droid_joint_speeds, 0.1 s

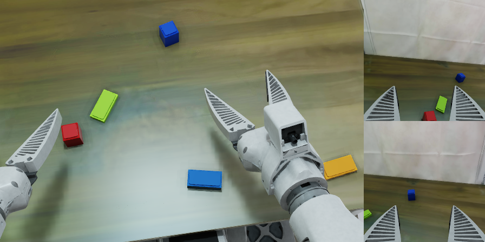R joints -131 -3 -16 -150 -12 -24 -1, 373 -107 146, 90 15 -42, 17 -99 0, 98. L joints 136 2 -23 -158 -25 31 -16, 350 245 179, 87 -21 -45, -14 -97 18, 104. Camera 37 39 882, 37 -5 -93, -15 -99 0

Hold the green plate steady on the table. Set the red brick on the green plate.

[0.27, -0.14, 0.00, 0.22, 0.02, -0.03, 0.24, 0.19, -0.07, 0.23, -0.09, 0.15, 0.06, -0.02, -0.18, 0.16]
